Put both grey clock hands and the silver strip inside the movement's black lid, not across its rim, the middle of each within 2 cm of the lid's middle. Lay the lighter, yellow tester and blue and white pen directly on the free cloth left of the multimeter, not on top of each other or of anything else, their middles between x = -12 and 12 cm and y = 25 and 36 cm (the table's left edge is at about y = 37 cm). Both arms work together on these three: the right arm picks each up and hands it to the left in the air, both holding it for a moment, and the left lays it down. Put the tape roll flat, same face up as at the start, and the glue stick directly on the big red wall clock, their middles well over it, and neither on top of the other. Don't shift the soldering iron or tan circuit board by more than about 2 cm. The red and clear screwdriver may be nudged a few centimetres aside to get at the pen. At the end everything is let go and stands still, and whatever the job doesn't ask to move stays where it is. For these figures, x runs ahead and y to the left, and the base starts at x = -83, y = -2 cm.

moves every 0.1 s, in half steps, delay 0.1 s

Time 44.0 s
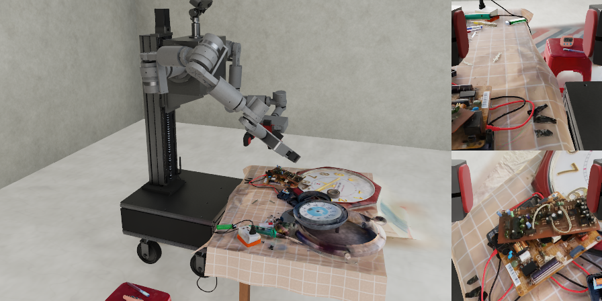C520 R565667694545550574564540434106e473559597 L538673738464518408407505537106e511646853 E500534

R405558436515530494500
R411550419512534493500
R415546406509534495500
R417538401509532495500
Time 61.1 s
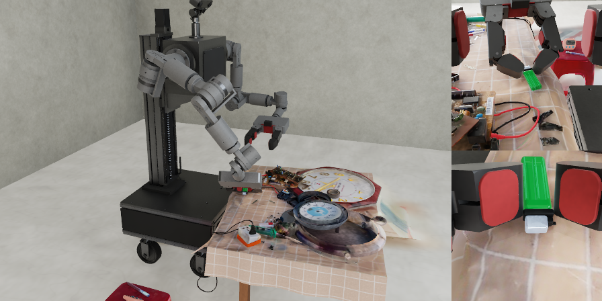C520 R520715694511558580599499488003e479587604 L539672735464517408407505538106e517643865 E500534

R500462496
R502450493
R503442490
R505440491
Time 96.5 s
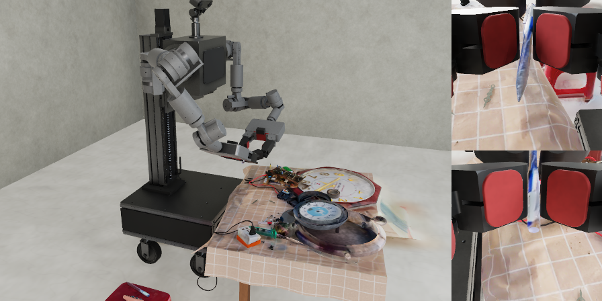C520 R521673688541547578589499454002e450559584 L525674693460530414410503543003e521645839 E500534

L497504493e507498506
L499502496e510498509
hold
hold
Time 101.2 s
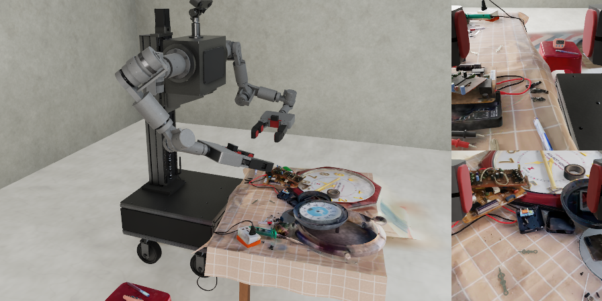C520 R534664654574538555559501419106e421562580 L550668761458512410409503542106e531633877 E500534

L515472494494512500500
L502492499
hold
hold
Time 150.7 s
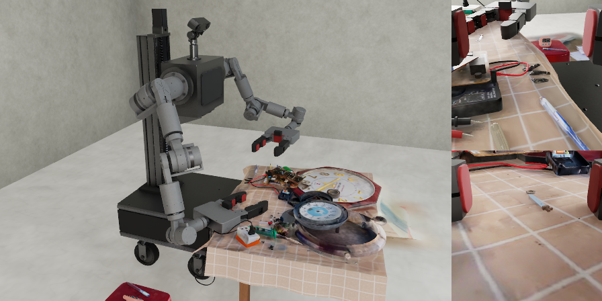C520 R530713661571505571571501429106e447642598 L549688756450508414414505550106e542653865 E500534

R500502500500500500460
R500502500498500501460
R500502500500500500460
R500502500500500500482
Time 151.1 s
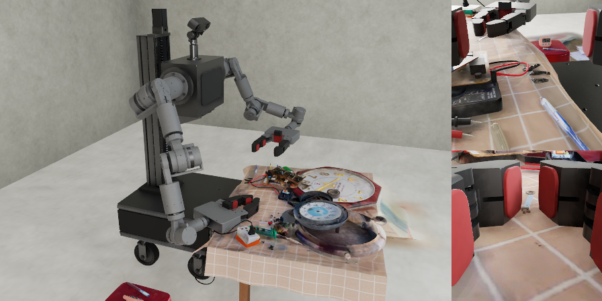C520 R530713661571505570570501429025e447642598 L549688756450508414414505550106e542653865 E500534

R501500502500500500478
hold
R500502500
R500486500
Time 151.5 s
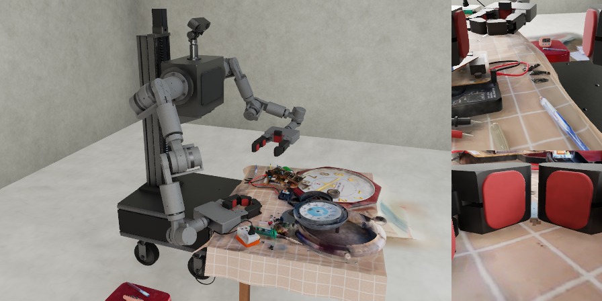C520 R530714661571505570571501429002e447642598 L549688756450508414414505550106e542653865 E500534

R500468500
R500454500
R501448497
R503468497
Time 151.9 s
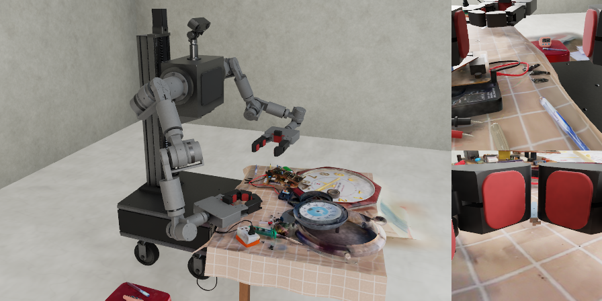C520 R530708662571504570570502429002e448636593 L549688756450508414414505550106e542653865 E500534

R503492497
hold
hold
hold
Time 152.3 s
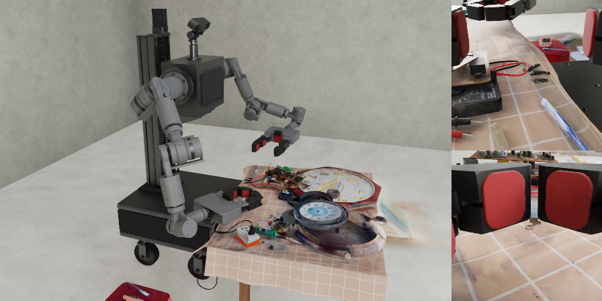C520 R531703661571504570570501429002e449631590 L549688756450508414414505550106e542653865 E500534

hold
R511500500498512505507
R523498499497522510500
R538498498497532514500
R548498496495542519500
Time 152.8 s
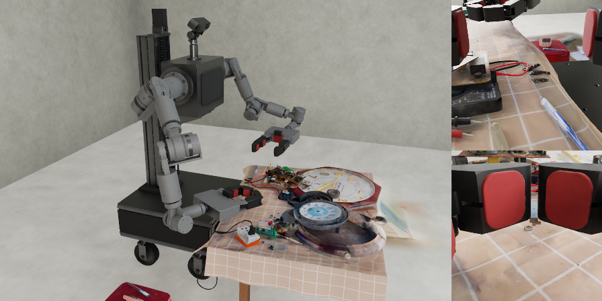C520 R533704662578509562562504422002e447627587 L549688756450508414414505550106e542653865 E500534

R551500493493544522500
R551500493495546519500
R550504491495546519500
R550504496495546521500
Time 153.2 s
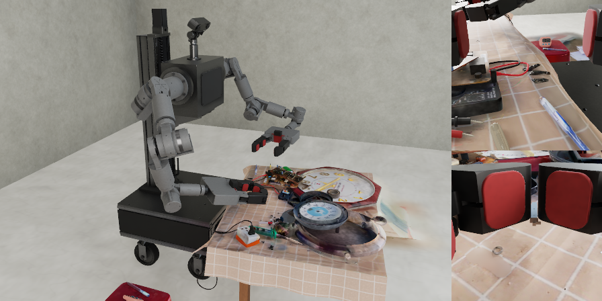C520 R545703661592523533533505406002e441624584 L549688756450508414414505550106e542653865 E500534

R559508497495546521500
R566512500497544520500
R567516502497542520500
R569516501497544520500
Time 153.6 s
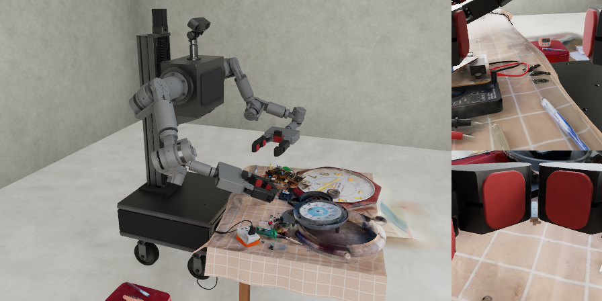C520 R558704659593537500499503400002e444640596 L549688755450508414414505551106e542653865 E500534

R555510504498534516500
R540506504500526511500
R522504502500514506500
R502506499
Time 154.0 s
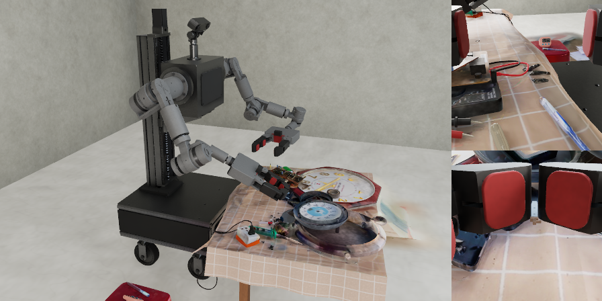C520 R569705660587546479476501403002e457652617 L549688756450508414414505550106e542653865 E500534

hold
hold
hold
R516508509
R534516515
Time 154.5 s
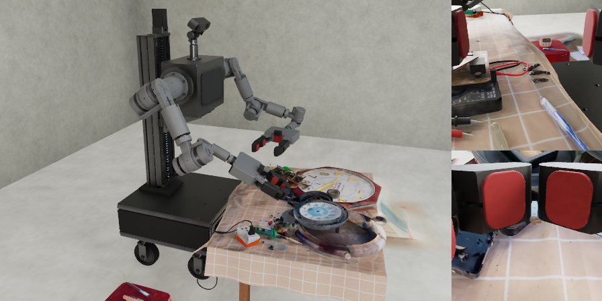C520 R570705660586546478475500403002e458653619 L549688756450508414414505550106e542653865 E500534

R535516514
R533512513
R526510507e497512520
R520508503e491514516
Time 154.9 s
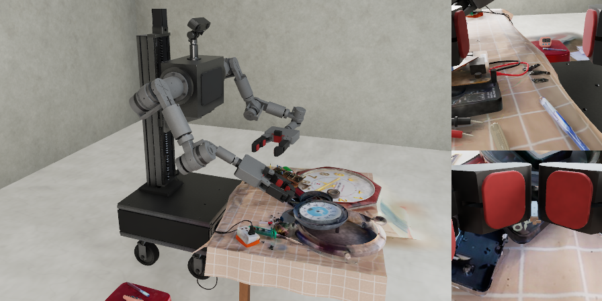C520 R576709663586547478475500403002e460653622 L549688756450508414414505550106e542653865 E500534

R519508499
R519508499
R509502501
R497494503e491510510
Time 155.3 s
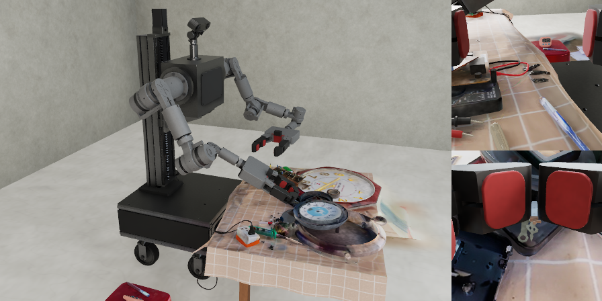C520 R580710663586547478476500403002e459655624 L549688756450508414414505550106e542653865 E500534

R462470508500502500540e481514507
R432448513500502500540
R440450512500500500540
R456458508500500500540
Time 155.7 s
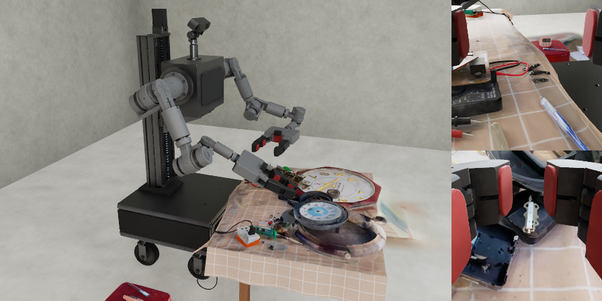C520 R572703666586546479475501403055e457657625 L549688756450508414414505550106e542653865 E500534

R472470505500500500540
R482478503500500500526
R493490503500500500510
hold
